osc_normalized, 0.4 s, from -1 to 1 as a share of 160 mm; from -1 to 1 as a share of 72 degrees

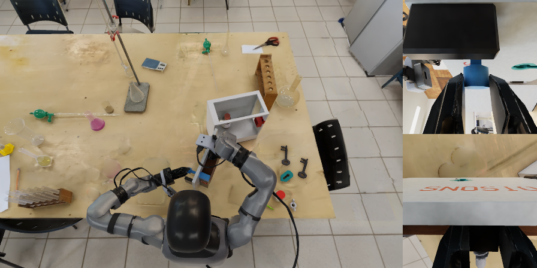R 296 -63 211, 9 23 -97, 92 -38 -1, 24. L 230 39 211, 33 -94 0, 1 0 -100, 22. Camera -12 -25 1024, 44 1 -90, 0 -100 -1

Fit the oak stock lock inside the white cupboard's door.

[0.000, 0.000, 0.000, 0.000, 0.000, 0.000, 1.00, -0.021, -0.049, -0.001, 0.000, 0.000, 0.000, 0.76]
